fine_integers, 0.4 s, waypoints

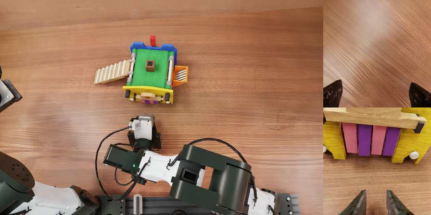R 271 75 27, 90 -15 -40, -12 -99 10, 22. L 293 485 152, 20 16 -97, 64 -77 0, 72. Camera 50 10 786, 33 3 -94, -1 -100 -4
27075,7492,2696,25121,-702,16261,2238,29295,48540,15190,-28522,-10276,-3754,7205

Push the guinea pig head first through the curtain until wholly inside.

25414,8893,4601,26332,-1601,15824,2151,29301,48528,15194,-28529,-10268,-3757,7178
